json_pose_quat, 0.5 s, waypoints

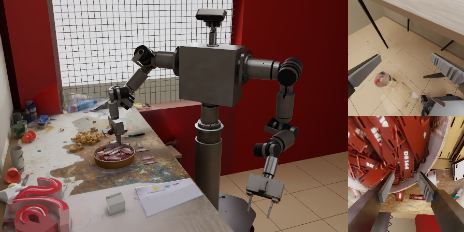R 302 -444 75, -8 5 -100, -56 -83 0, 37. L 503 427 21, 75 -1 -66, -1 -100 0, 78. Base. Camera 1692 666 874, -83 -44 -34, -47 88 0
{"right": {"position": [0.302, -0.444, 0.075], "rotation": [0.012, -0.956, 0.290, 0.045], "gripper": 0.037}, "left": {"position": [0.503, 0.427, 0.021], "rotation": [0.003, 0.912, -0.004, 0.411], "gripper": 0.078}, "base": [0.000, 0.000, 0.000]}

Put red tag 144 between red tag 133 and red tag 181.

{"right": {"position": [0.304, -0.449, 0.055], "rotation": [0.015, -0.965, 0.259, 0.046], "gripper": 0.018}}
